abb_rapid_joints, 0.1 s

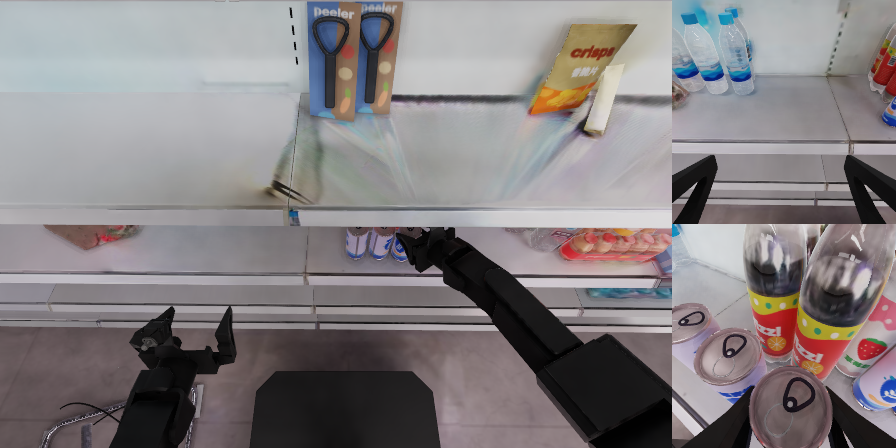R joints -6 21 28 -73 -18 12 6, 551 -141 114, 75 47 -46, 54 -84 1, 50. L joints -38 -8 6 107 9 -3 0, 347 265 187, 94 1 -35, 1 -100 -1, 99. Torso joints 0. Base. Camera 218 23 717, 51 0 -86, 0 -100 0
T_ROB_R: MoveAbsJ [-5.9,21.0,27.7,-72.6,-17.6,12.3,6.2], vmax, fine, tool0;
T_ROB_R: g_MoveTo 49.8;
T_ROB_L: MoveAbsJ [-38.1,-7.7,5.8,106.9,8.7,-2.8,0.1], vmax, fine, tool0;
T_ROB_L: g_MoveTo 99.1;
Set_torso [0.0];
Set_base [0.0,0.0,0.0];

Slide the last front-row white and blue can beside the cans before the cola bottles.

T_ROB_R: MoveAbsJ [-6.2,20.7,28.0,-71.6,-17.3,12.5,5.5], vmax, fine, tool0;
T_ROB_R: g_MoveTo 30.2;
